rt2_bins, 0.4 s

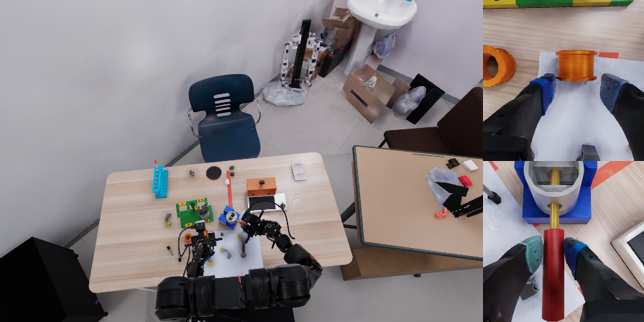R 301 -54 63, 41 57 -71, 81 -58 0, 18. L 271 132 25, 51 4 -86, 8 -100 0, 39. Camera -42 -37 1251, 50 -3 -87, -11 -99 -2

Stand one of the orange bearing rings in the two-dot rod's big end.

0 128 128 128 128 128 128 255 128 128 128 127 129 128 255
